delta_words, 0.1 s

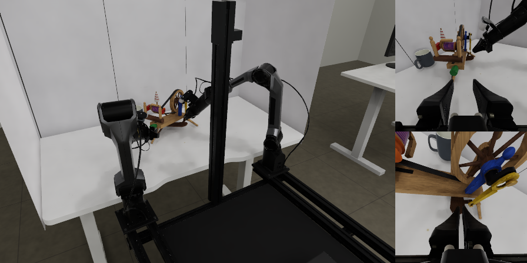R -53 608 1204, -52 71 47, 51 -18 84, 4. L -201 579 1010, 31 37 87, 94 1 -34, 41. Camera 705, 0 50 87, 100 0 0

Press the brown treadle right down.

R left 7 down 11 tipaway 3 cw 5 tipright 10 close 4 L right 0 open 1
